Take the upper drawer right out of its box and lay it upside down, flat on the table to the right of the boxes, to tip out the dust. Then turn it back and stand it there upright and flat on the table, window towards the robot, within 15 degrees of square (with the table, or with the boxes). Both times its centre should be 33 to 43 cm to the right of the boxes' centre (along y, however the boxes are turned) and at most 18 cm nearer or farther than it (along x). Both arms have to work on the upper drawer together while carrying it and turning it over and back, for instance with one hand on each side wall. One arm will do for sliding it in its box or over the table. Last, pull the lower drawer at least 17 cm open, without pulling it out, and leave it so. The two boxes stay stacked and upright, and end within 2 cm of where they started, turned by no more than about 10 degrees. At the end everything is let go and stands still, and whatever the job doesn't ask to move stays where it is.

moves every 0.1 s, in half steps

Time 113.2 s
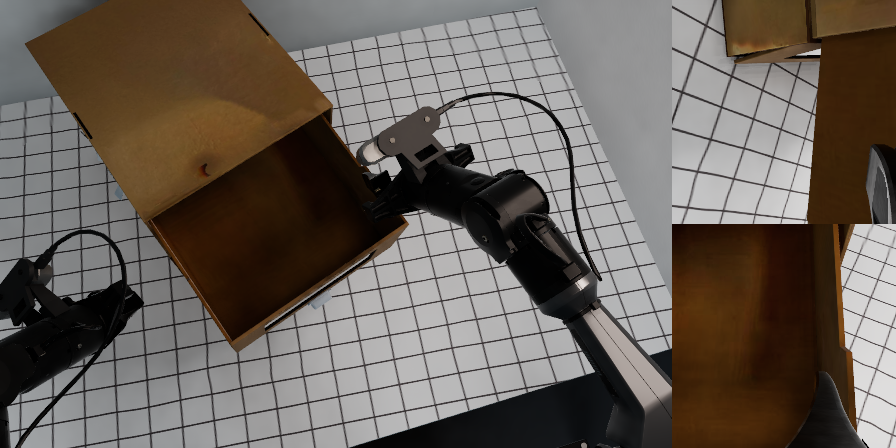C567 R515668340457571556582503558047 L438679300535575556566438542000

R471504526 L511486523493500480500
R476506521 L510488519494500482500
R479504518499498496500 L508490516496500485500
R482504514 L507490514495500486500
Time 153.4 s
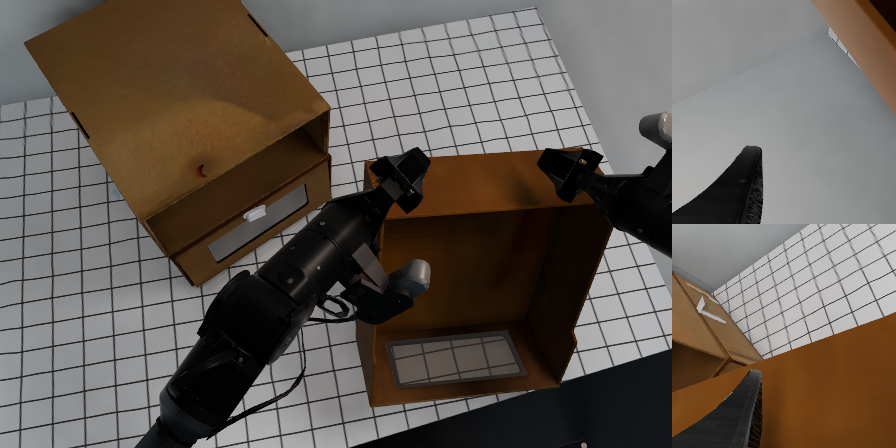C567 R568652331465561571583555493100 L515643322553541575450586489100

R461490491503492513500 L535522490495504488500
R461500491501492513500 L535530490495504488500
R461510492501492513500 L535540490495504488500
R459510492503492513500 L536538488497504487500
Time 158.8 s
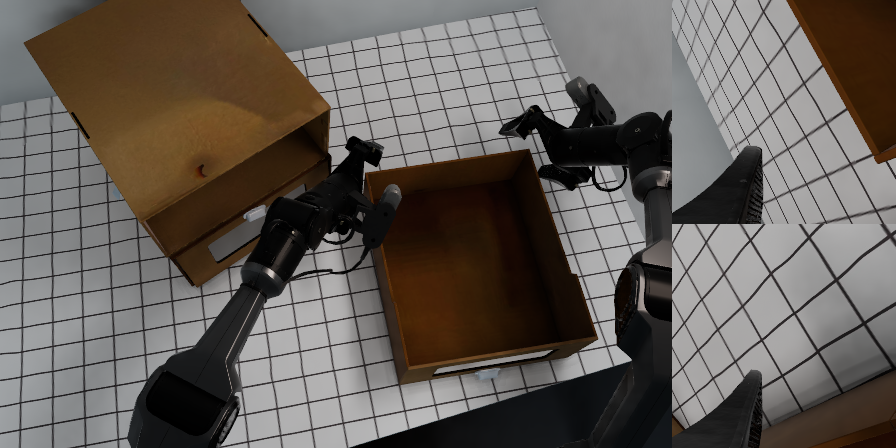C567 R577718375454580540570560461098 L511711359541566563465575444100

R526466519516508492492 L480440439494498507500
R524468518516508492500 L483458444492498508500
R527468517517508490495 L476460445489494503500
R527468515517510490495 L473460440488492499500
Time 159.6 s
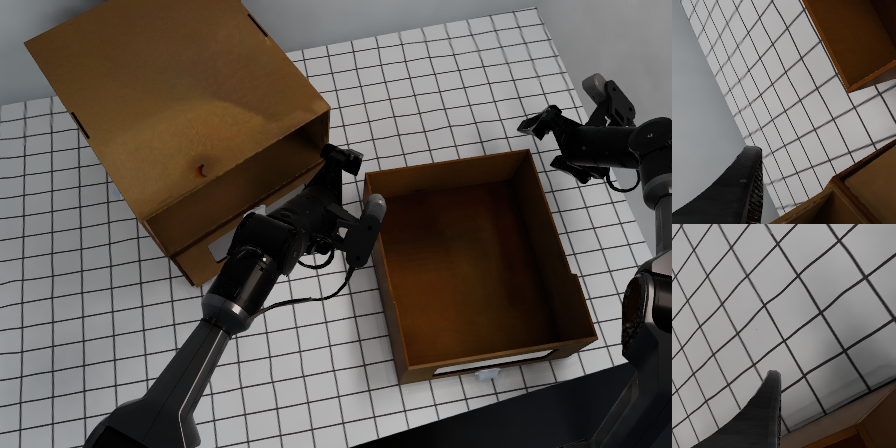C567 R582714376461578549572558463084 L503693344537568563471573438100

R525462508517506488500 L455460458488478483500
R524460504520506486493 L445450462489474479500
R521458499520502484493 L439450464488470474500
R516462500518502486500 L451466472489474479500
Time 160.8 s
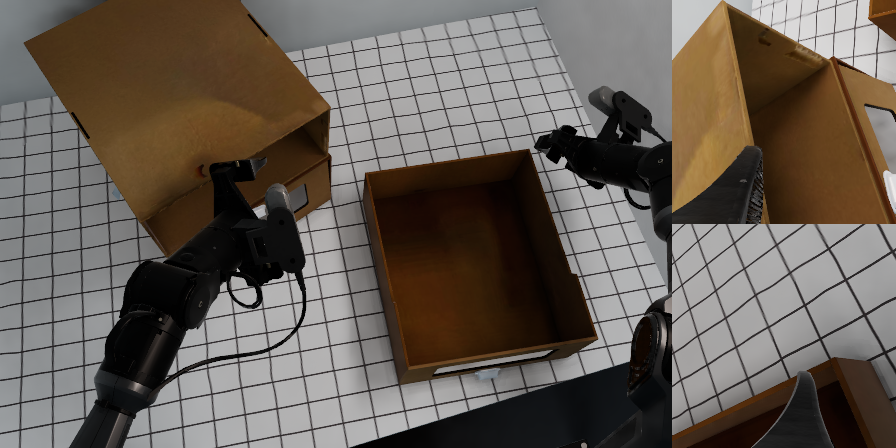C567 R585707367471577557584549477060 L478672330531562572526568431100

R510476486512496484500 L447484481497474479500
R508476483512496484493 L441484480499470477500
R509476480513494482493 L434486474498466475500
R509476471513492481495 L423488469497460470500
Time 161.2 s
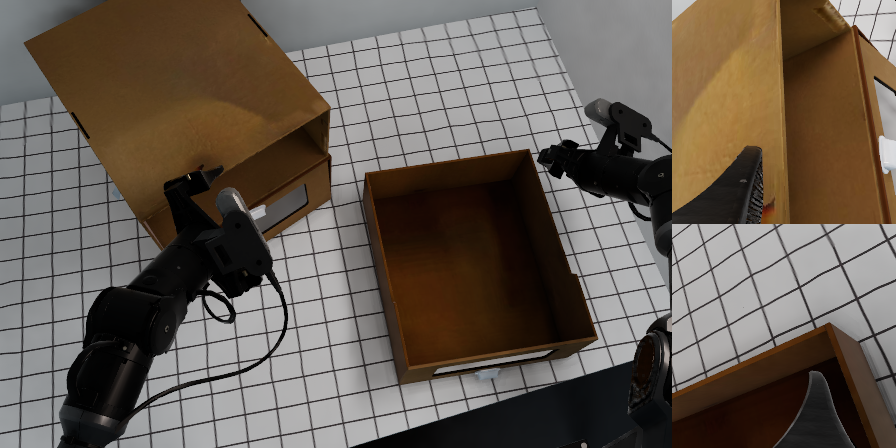C567 R585706362473578557589543483052 L468669326526559577546562437100

R510478469513492479500 L417488468499460469500
R510480469513492479500 L418492466499460469500
R510480469513492479500 L419496462499458469500
R508482469513492479500 L422500458498458467500
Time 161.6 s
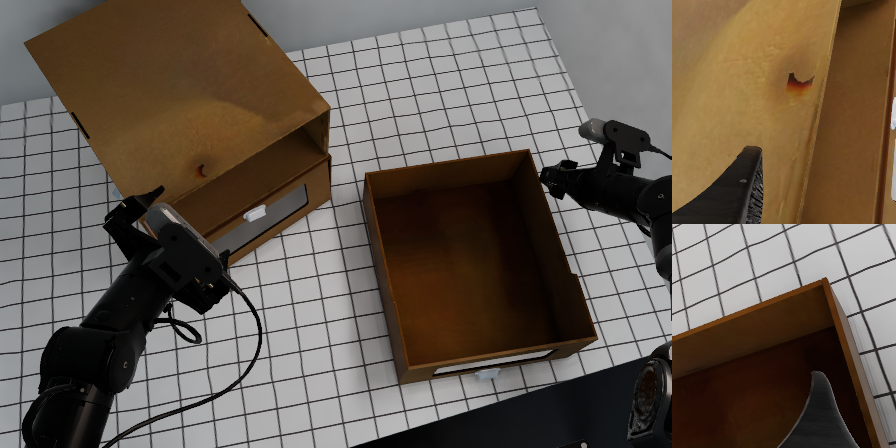C567 R584705354476579557593535491050 L455666319518555581568553449100

R507482471513492479500 L420502456500458467500
R510482486512496484500 L445504470499472477500
R508484485512494484500 L448508469499472479500
R507486481511492482500 L442510461499468477500
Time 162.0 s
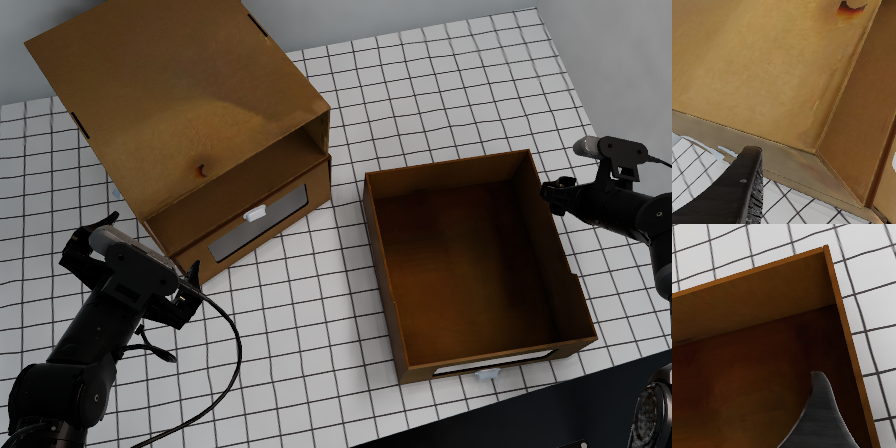C567 R584705349478579557596528497050 L445667313510554584583542463100

R508484485510496484500 L452510468498474481500
R508486485512496484500 L449510465501472480500
R507488481513494482500 L442514457501468478500
R505486487512494486500 L455512466500474482500
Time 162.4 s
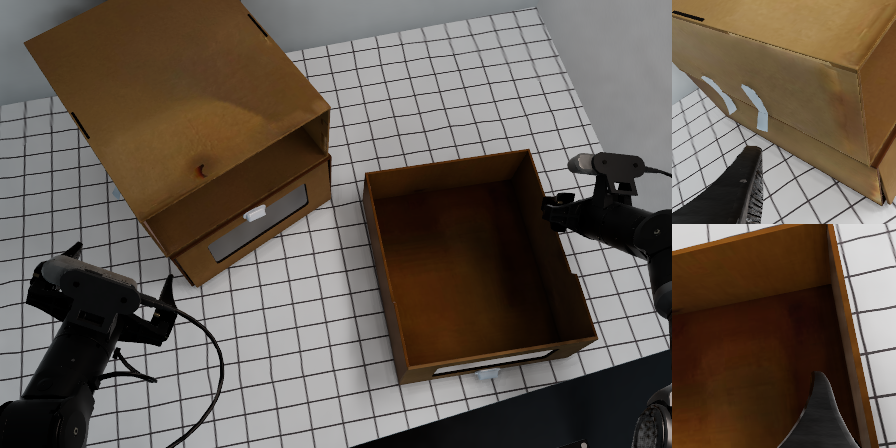C567 R584706344481580557598522503050 L437668306503553585592532477100

R505488487512494486500 L451514463501470480500
R506488483511494482500 L442516457501466478500
R507488489510496486500 L453514466500472484500
R505488487512494484500 L452516461502470482500
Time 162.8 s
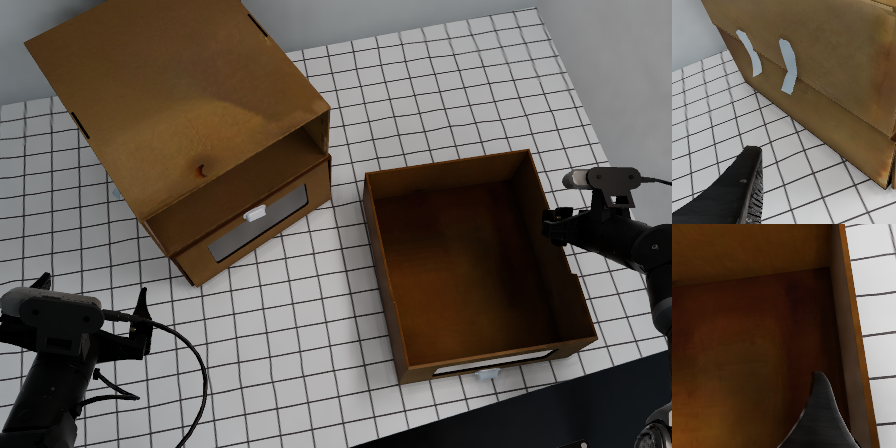C567 R584707340483580557598516508050 L429669300494552585597522493100

R504490483512492484500 L449518457503468480500
R503490488512496486500 L456518462502474484500
R502488490511496488500 L461514466501476486500
R504488493511496488500 L465514467501476486500
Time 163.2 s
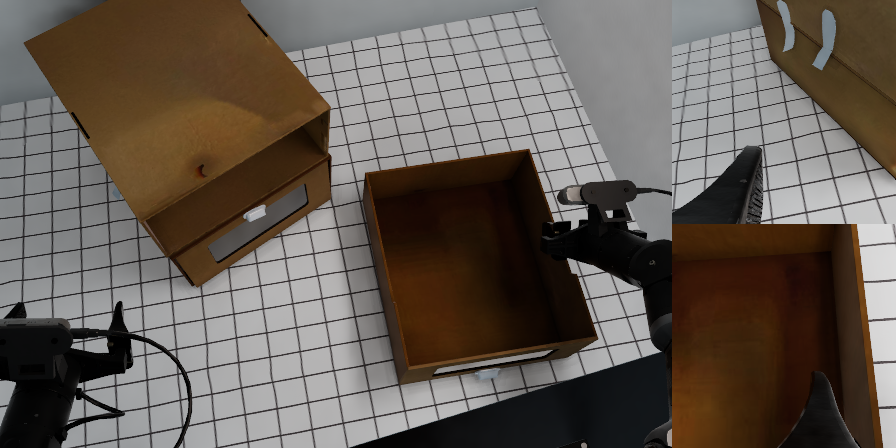C567 R584708336484580558599510513050 L423671294486551585599514507100

R504488493510496486500 L465516467502476484500
R505488495509498488500 L470518472501478488500
R505488497511498490500 L475518475500482490500
R506488499510498492500 L479516478500486492500
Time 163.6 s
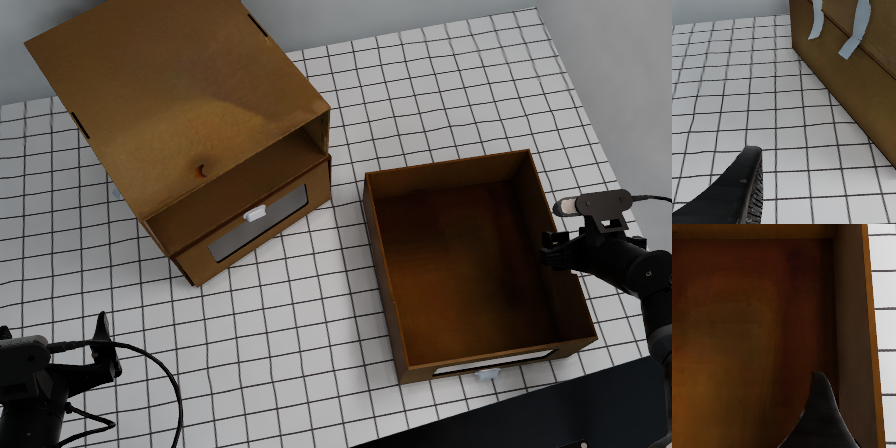C567 R584708333486580558598506517050 L418672290480551584598507518100

R503488503510498492500 L480512481499488494500
R503486505510500494500 L485512484499488494500
R505484505510502494500 L487512486500490492500
R505486503510502494500 L485514484500488492500
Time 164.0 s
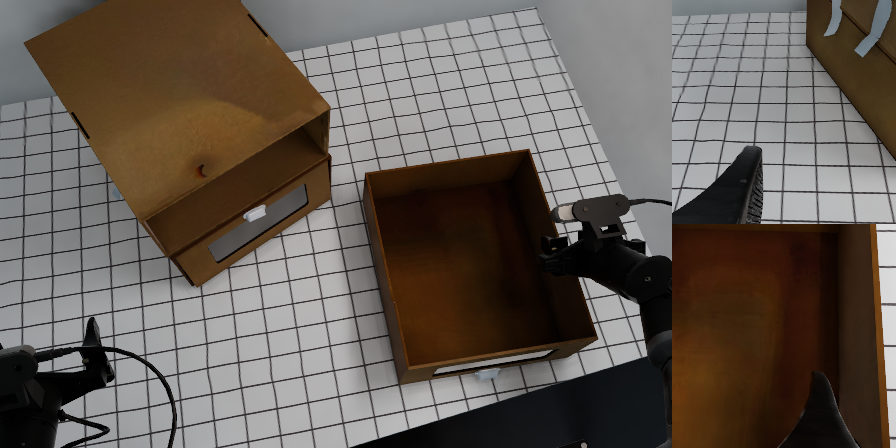C567 R584709332486580558598504519050 L416673287477550583597504524100

R505486505510502494500 L487514486499490496500
R506486508510502494500 L492512490499494496500
R506484510510502494500 L493510494
R506484510510502494500 L495508497
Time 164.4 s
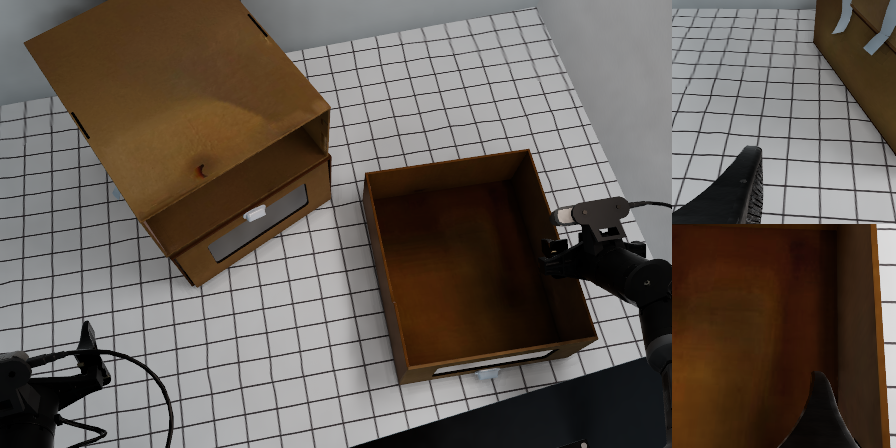C567 R584709331486580558598503519050 L415673286476550583596502527100

R506484510509502496500 L499508498
R505484512509502496500 L499508498
R505484512509502496500 L499508498
R503484511509504498500 L499508498
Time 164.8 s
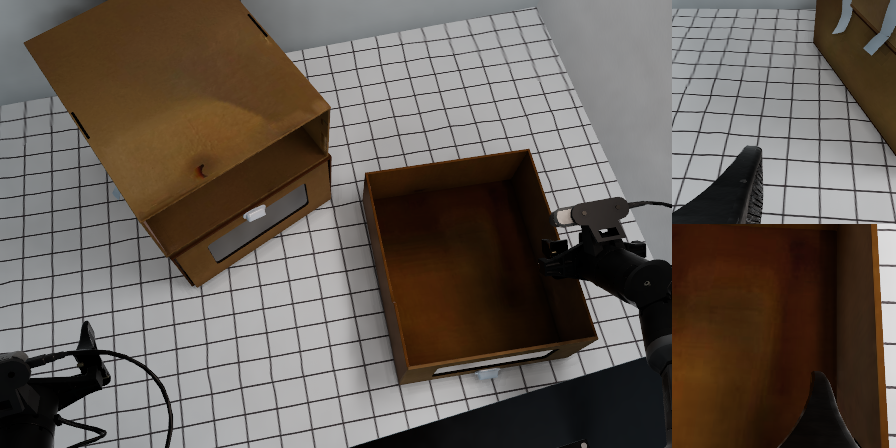C567 R584709331487580558598502520050 L415673286476550583596502527100

R503484511509504498500 L499508498
R503484511509504498500 L499508498
R505484512509504498500 L499508498
R505484512509504498500 L499508498
R505484512509504498500 L498506500
R503484511509504498500 L498506500
R503486511509504498500 L498504500
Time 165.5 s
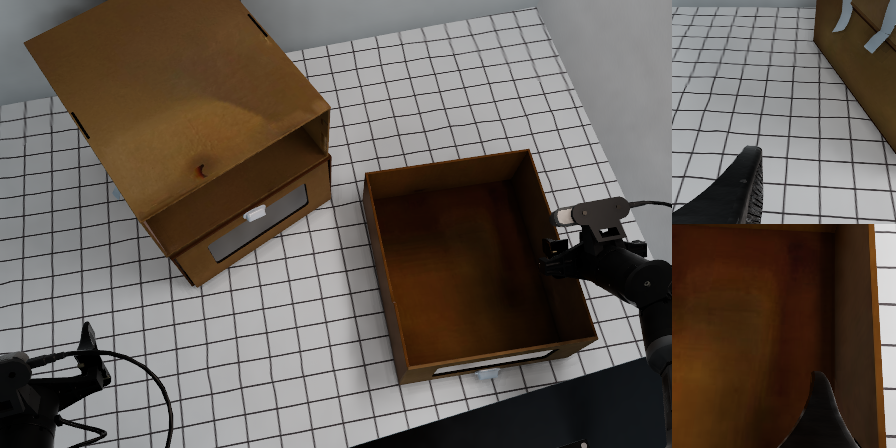C567 R584708331487580559598502520050 L415674286476550583596502527100

R504488509507504498500 L498504500
R502488509507504498500 L498506500
R502490507506502499500 L498504500
R502490507504502499500 L498504500
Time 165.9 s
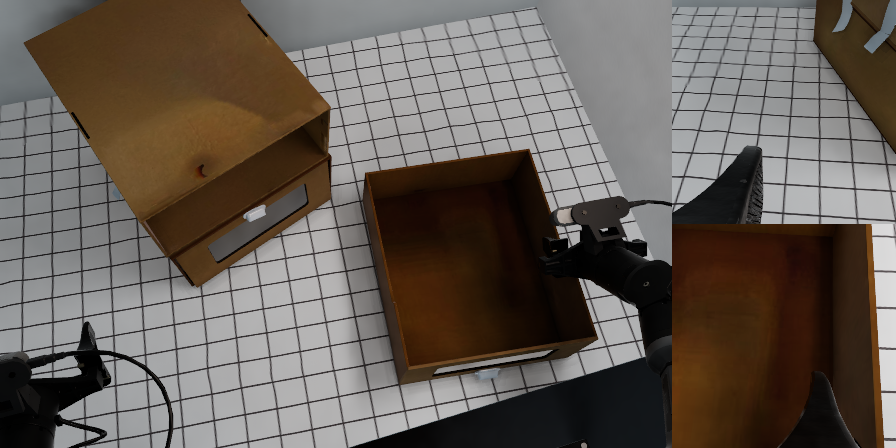C567 R584708331487579560598501520050 L415674286476550583596502527100

R502490507 L498504500
R502490507 L498504500
R502490507 L498504500
R502490507 L498504500
R502490507 L498504500
R502490507 L498504500
R502490507 L498504500
R502490507 L498504500
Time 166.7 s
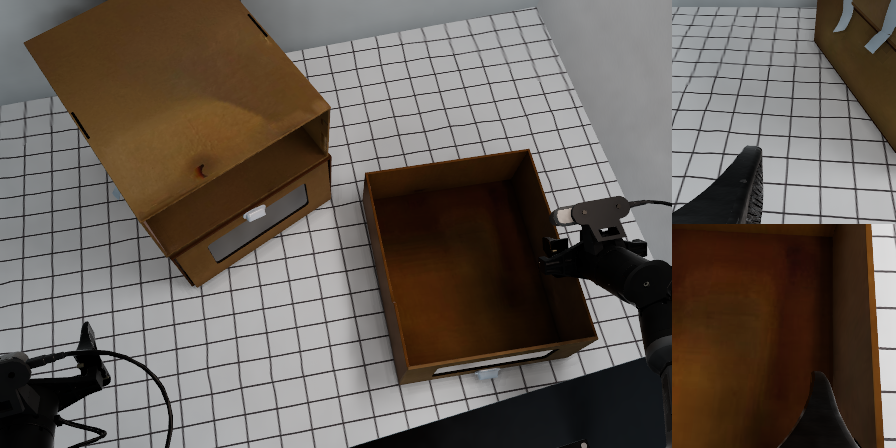C567 R584708331487579560598501519050 L415674286475550583596502527100

R502492507 L498504500
R503494505 L500504500
R501494504 L500504500
R501496504 L500504500
R502500509 L500504500
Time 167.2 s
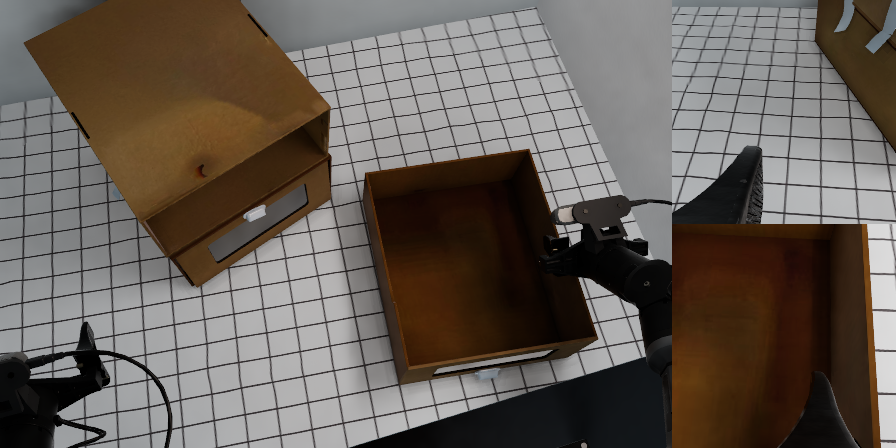C567 R585708332488579560598501519050 L414674286475550583596502528100

R501506513 L500504500
R499520522504502499500 L500504500
R496534532 L500504500
R497544538504504499500 L500504500
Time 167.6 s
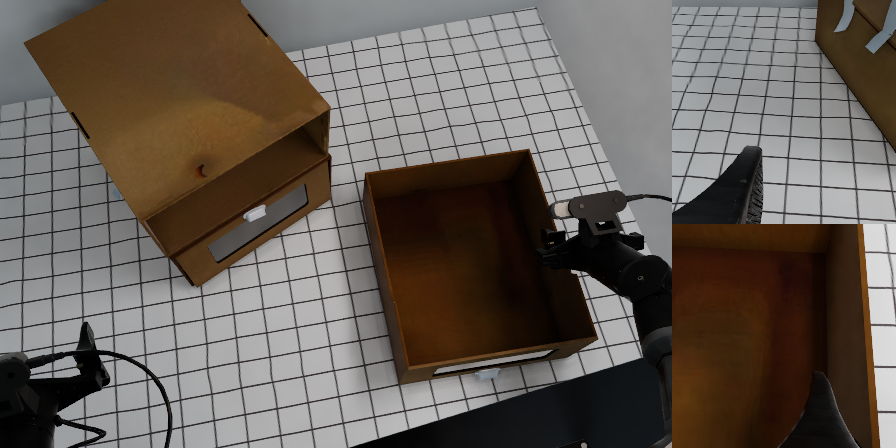C567 R584710336489577563598500518050 L414674286475551583596502528100

R495552536 L500504500
R498546526500504500460
R498536518500502500460
R498524508498502500465
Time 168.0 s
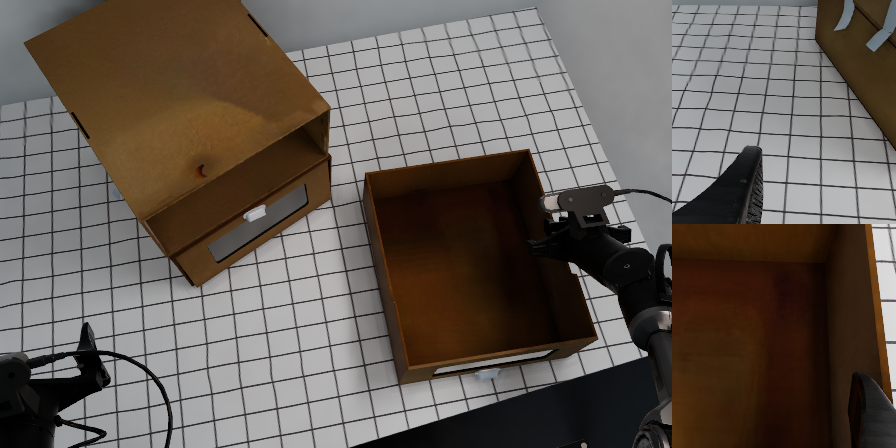C567 R584715341490576564599499516010 L415674286475551583596502528100

R500518500498500500484
R499516496
R501516496
R499512496
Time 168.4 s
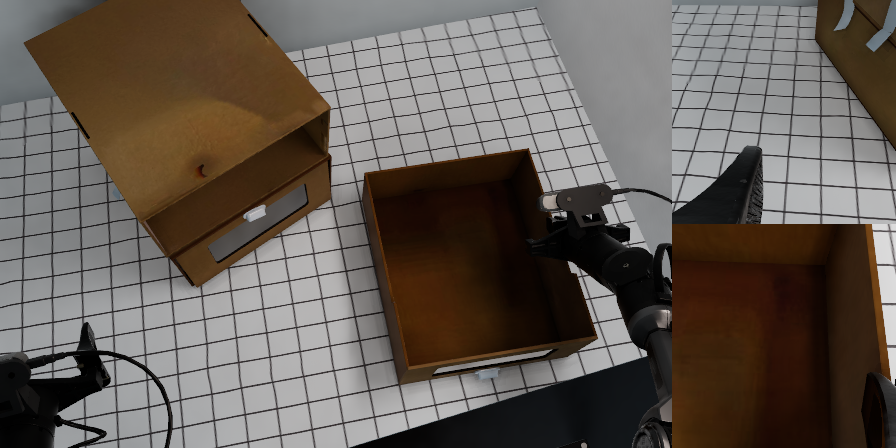C567 R584715341490576565599499517004 L415674286475551583596502528100

R497510495497502497497
R493506519497502495497
R487500544498500493497
R487500569499498494496
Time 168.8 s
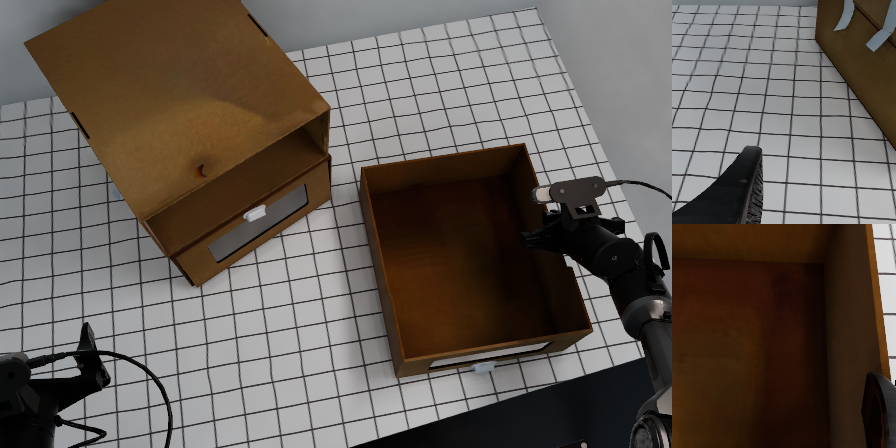C567 R582714345492577564599497517004 L415674286475551583596502528100

R490502582
R494504566
R496502569
R494500575500500500496
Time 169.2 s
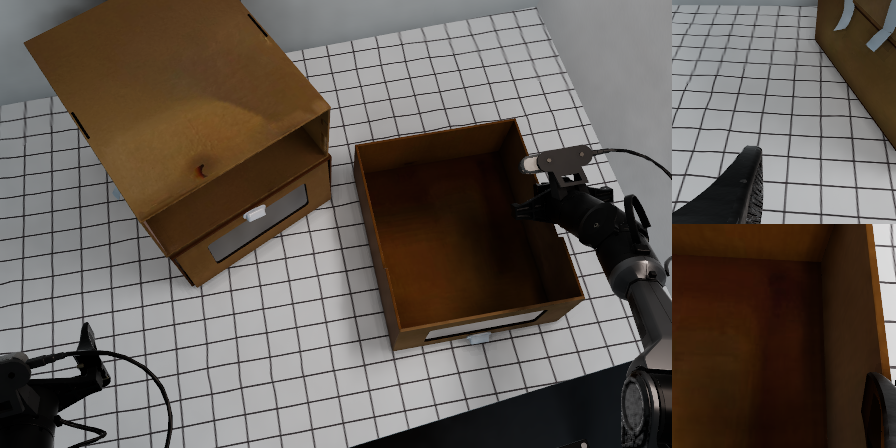C567 R580715357492577564598495518004 L415674286475551583596502528100

R495502563
R493502564
R491502572500498502496
R492500560
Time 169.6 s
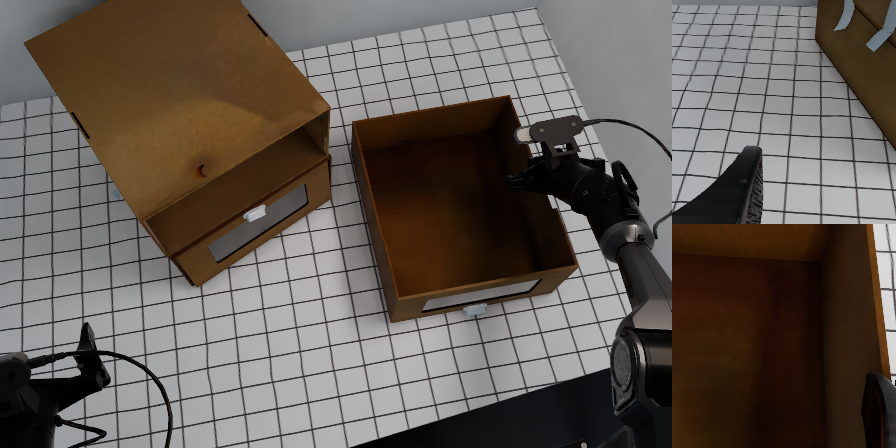C567 R579715369492577564598495519004 L415674286475551583596502528100

R491500564
R489500571
R489500561
R491500564500500502496
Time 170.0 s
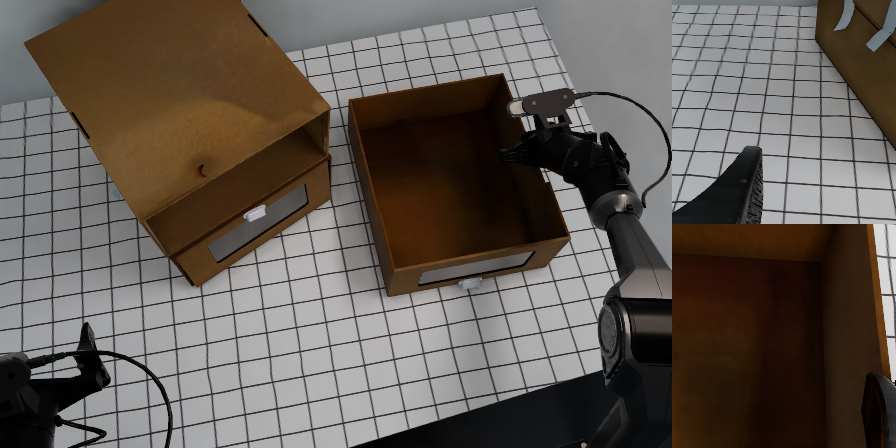C567 R578715379491577564598495520004 L415674286475551583596502528100

R489500569
R492500560500498502496
R491498562
R491504562
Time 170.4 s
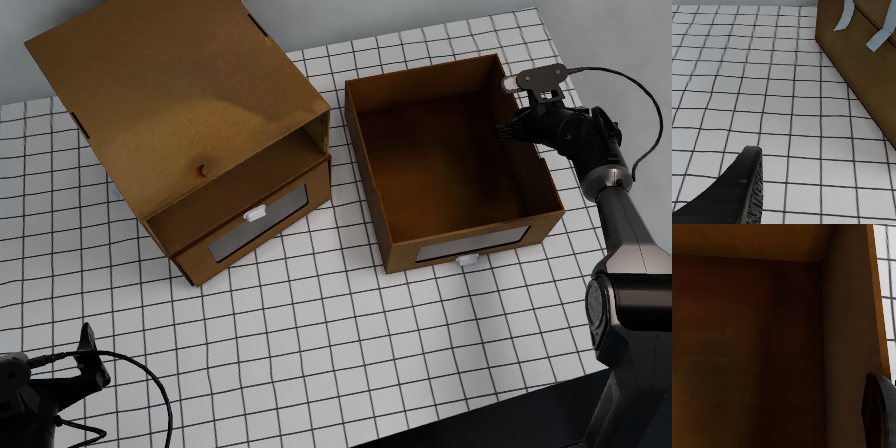C567 R577715390490577564598495521004 L415674286475551583596502528100

R490498557
R492500550
R494502542500500502496
R495502538
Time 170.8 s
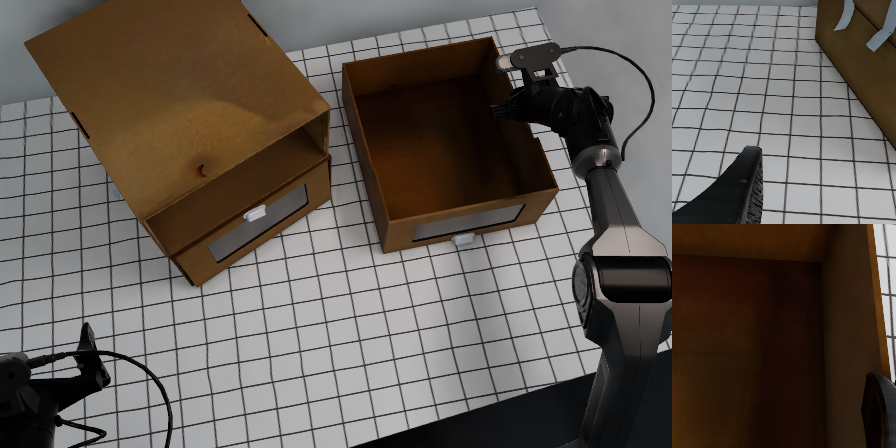C567 R576715399490576564597495522004 L415674286475551583596502528100

R495502530
R496504524499500504496
R497504522
R498502516
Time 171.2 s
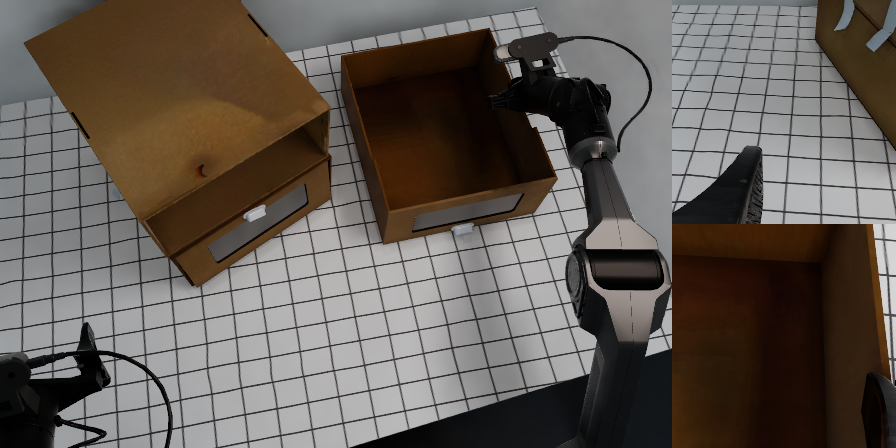C567 R575715403489576564597495523004 L415674286475551583596502528100

R499508514497500503496
R501510513497500505496
R503512513496500507496
R504512507496502507496
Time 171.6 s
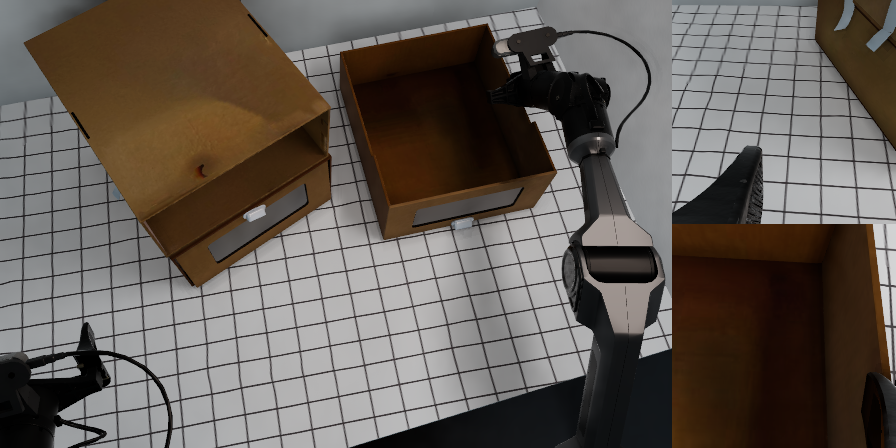C567 R575715406488576564597496524004 L415674286475551583596502528100

R503512503497502505496
R502512500
R502512499
R502512499
R502512499
R502512499
R502512499
R502512499
R502512499
R502512499
R502512499
R502510499
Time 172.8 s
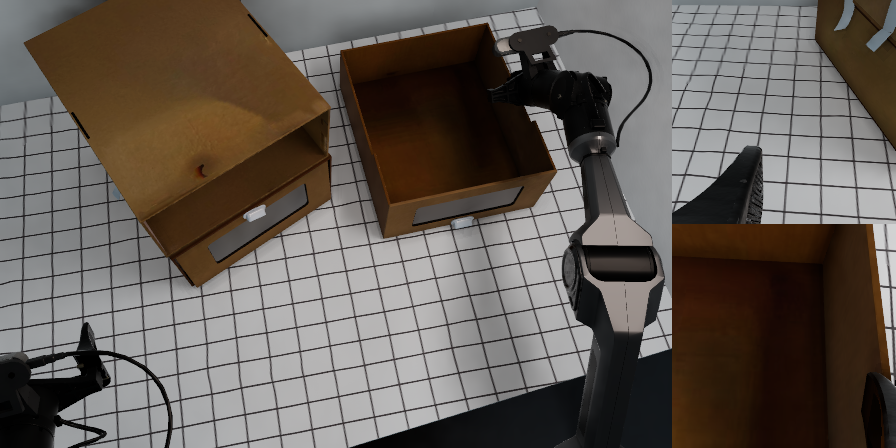C567 R575715406487576563597497523004 L415674286475551583596502528100

R502510499
R502510499
R502510499
R502510499
R502510499
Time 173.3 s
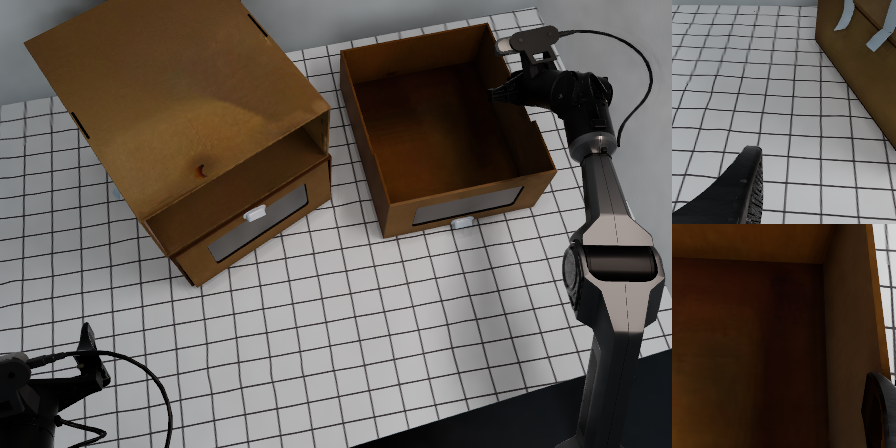C567 R575715406487576563597498523004 L415674286475551583596502528100

R502510499
R502508499
R502508499
R502508499
R502508499
R500508498
R502508499
R502508499498500501514
R502508499
R502506499498500500512
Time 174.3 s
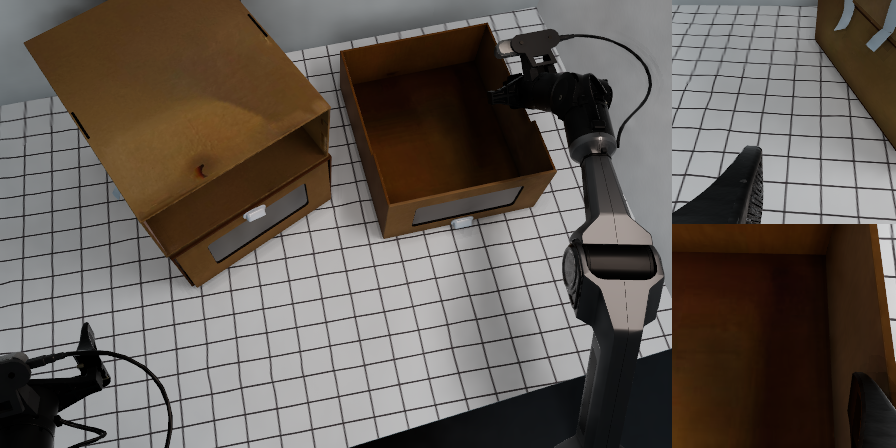C567 R575718406486577562598500522017 L415674286475551583596502528100

R500490498
R499466487503498497515
R502452476503498497514
R507426456504498493516
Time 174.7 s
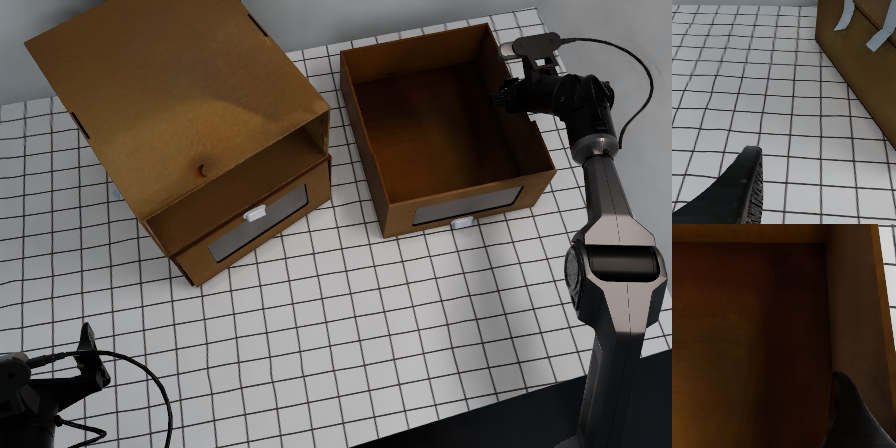C567 R576717403486578561598501521035 L415674286475551583596502528100

R511404445507498489510
R487400435506498485510
R466406430504496483506
R439432436501494486507
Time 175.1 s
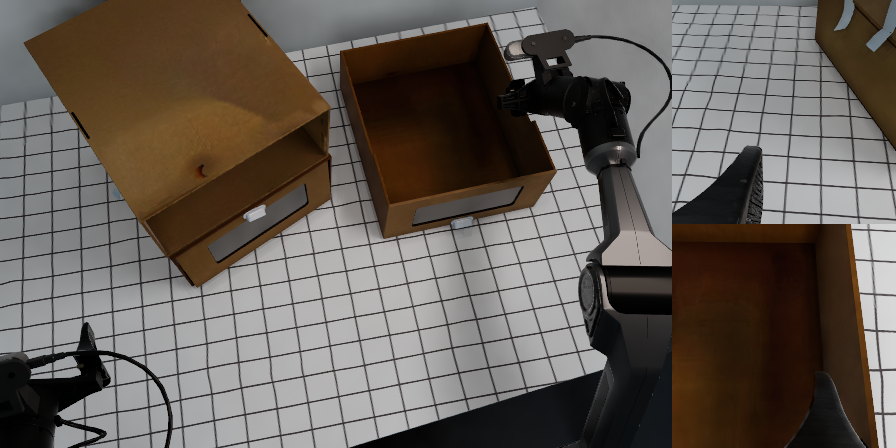C567 R575704393490578562598497520049 L415674286475551583596502528100

R421452444500490490500
R415466451498488491500
R441474465500490492500
R444476466501490494500
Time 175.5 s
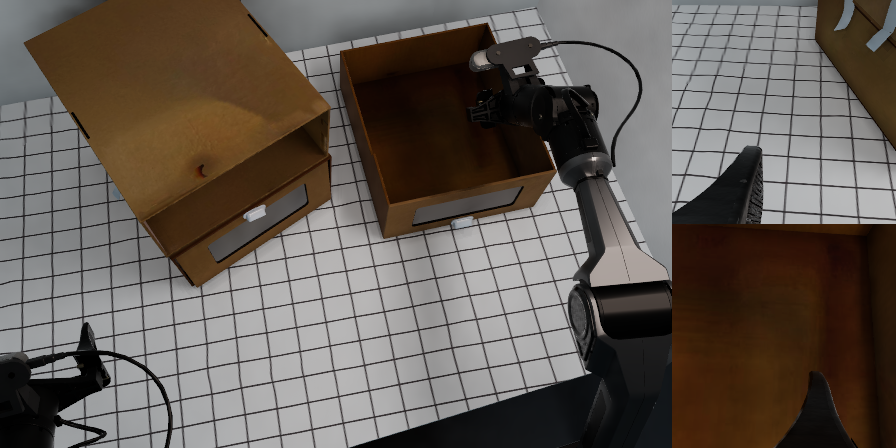C567 R562701387489580559597495524052 L415674286475551583596502528100

R439474463501490494500
R424474457501488494500
R440474467503490495500
R438476466503490495507
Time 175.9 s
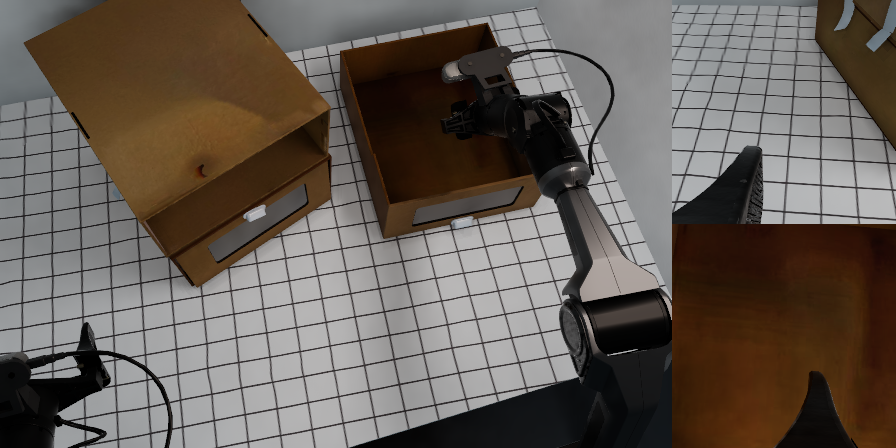C567 R552700381487581558596496527053 L415674286475551583596502528100

R437476462503490495507
R426476457503488495500
R443476465503488497500
R441478465505488497500
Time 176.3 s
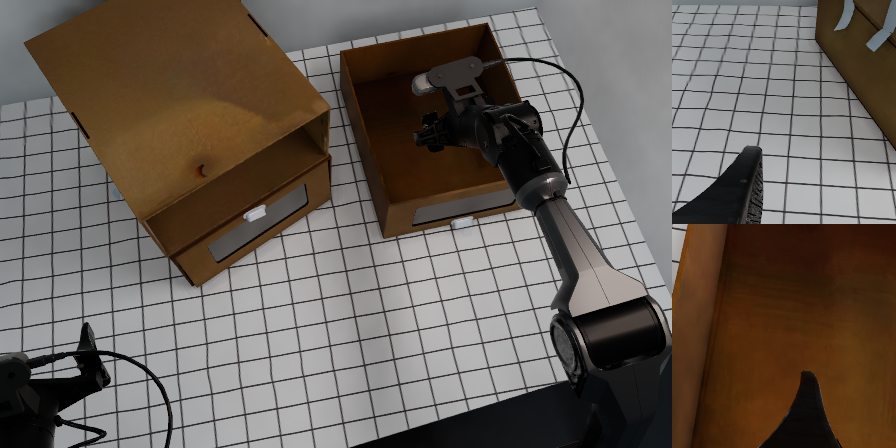C567 R542699376485581556595496531058 L415674286475551583596502528100

R438480460505490497500
R426478455505488497500
R442476467507490498500
R443476465507490498500
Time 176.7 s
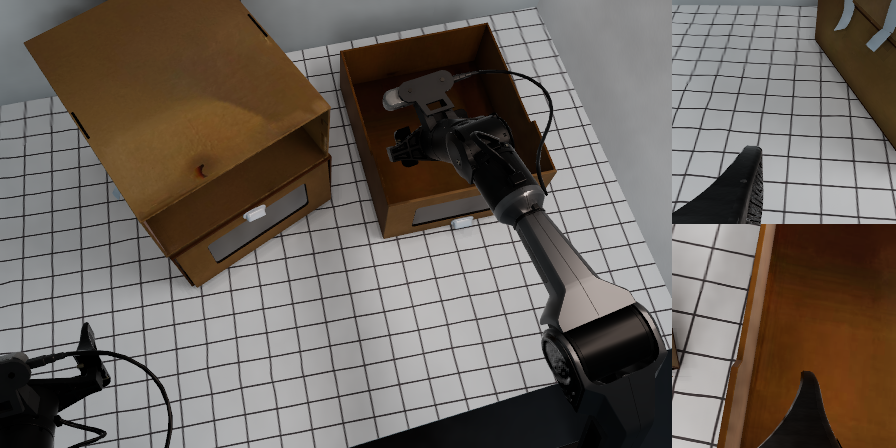C567 R531699370483582555594497535058 L415674286475551583596502528100

R439478463507490498500
R428478456507488498500
R443476465507488498500
R443476463509488498500
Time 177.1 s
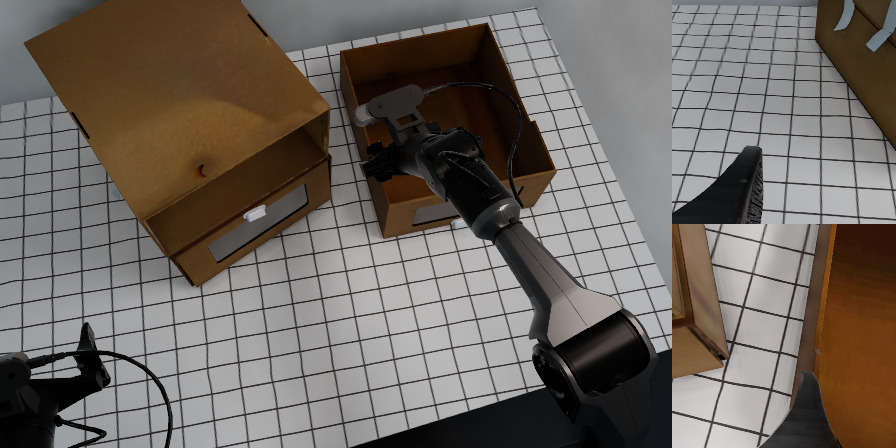C567 R521699364480582554592497538058 L415674286475551583596502528100

R440478459508488500500
R431478452508486500500
R444476466508488500500
R443474465510488500500
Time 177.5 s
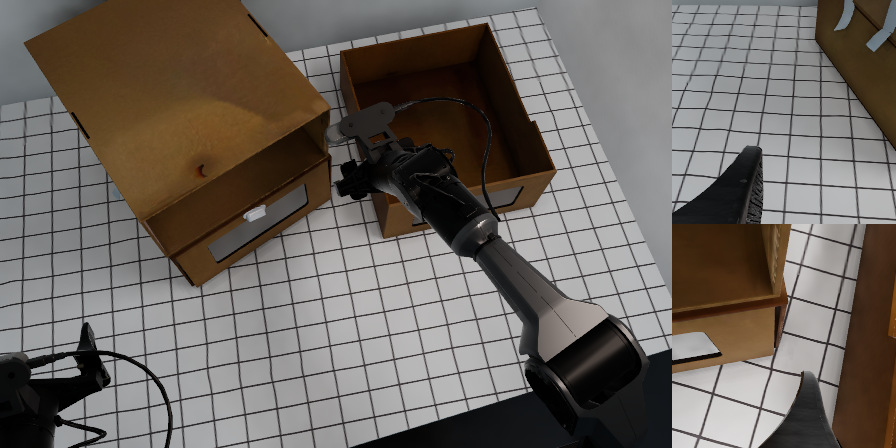C567 R512700358478582552591498542058 L415674286475551583596502528100

R439474463512488501500
R428474456512486503500
R443474463512488503500
R443474463512488503500
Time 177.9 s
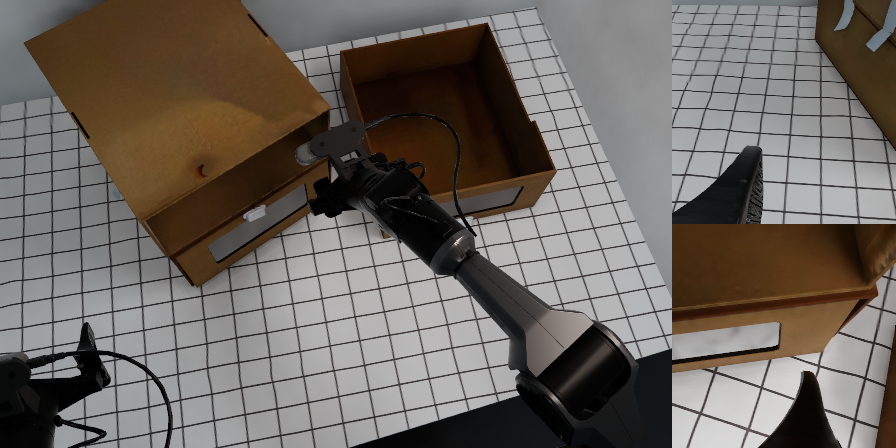C567 R502700351475581552589498546058 L415674286475551583596502528100

R438476460512488503500
R429476454511486505500
R443476463511488505500
R443476463511486505500
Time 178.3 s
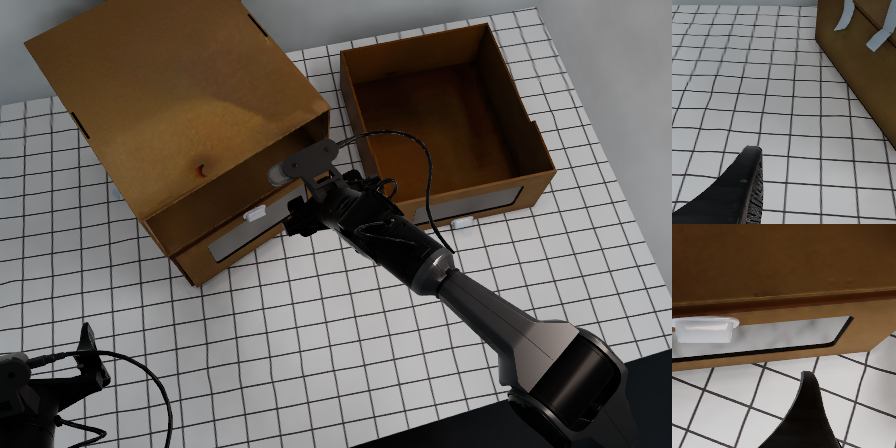C567 R492700344471580552587499549058 L415674286475551583596502528100

R439478463511486505500
R438480460511486505500
R441480463511486505500
R449478471513488505500
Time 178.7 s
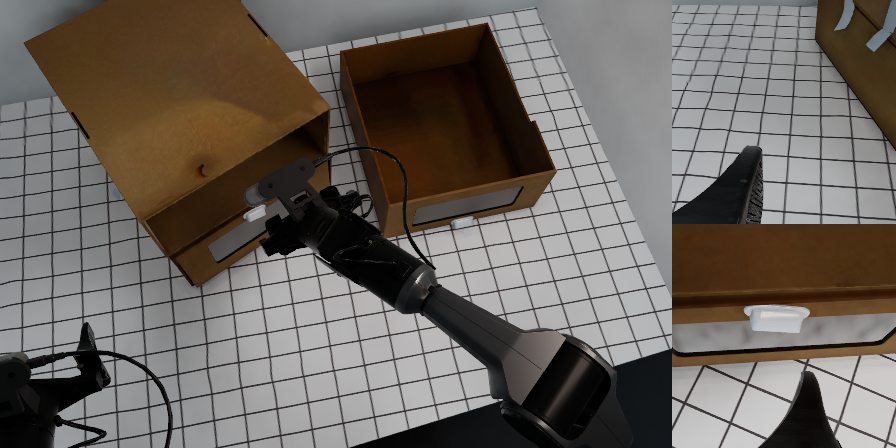C567 R484700338467579552585500553058 L415674286475551583596502528100

R457476475513490505500
R463476481511490505500
R469478484509490504500
R473480485510492502500
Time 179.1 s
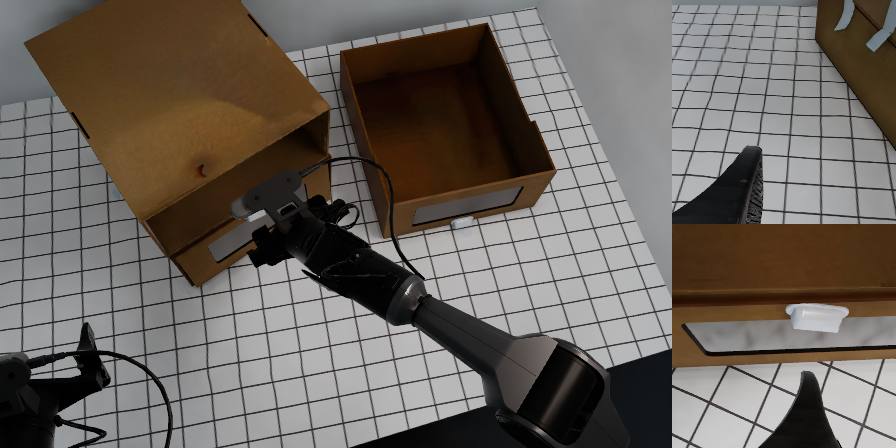C567 R480700335465578552584501555058 L415674286475551583596502528100

R472478487509492504500
R474476488509492504500
R474476489509492504500
R476474490512492503500
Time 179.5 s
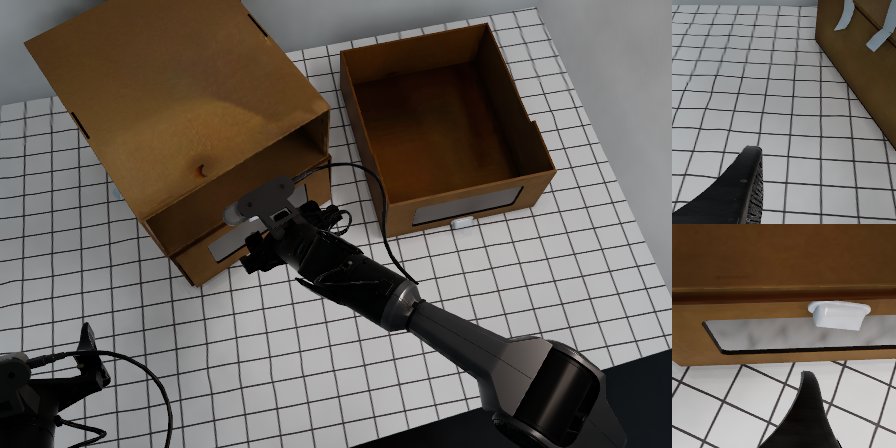C567 R478700333464578552583501555058 L415674286475551583596502528100

R479476493512492503500
R484476496510492502500
R488476499510492502500
R488478499508492502500
R488478499508492502500
R488476497508494502500
